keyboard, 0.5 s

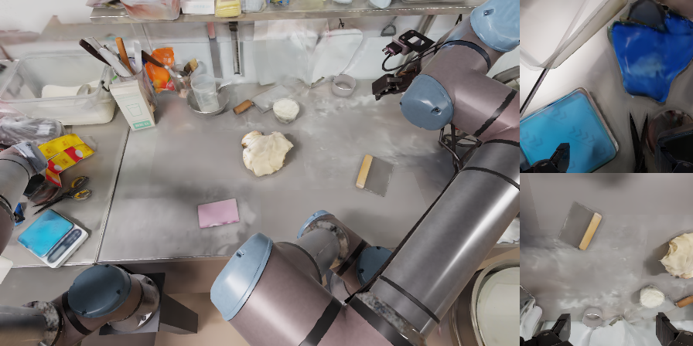R 329 493 530, -1 87 49, -100 1 -4, 88. L -731 800 371, -6 100 4, -51 -7 86, 87. Camera 923, 0 85 53, 100 0 0

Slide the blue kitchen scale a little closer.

L> a13 f31 s40 k1 e6 l2
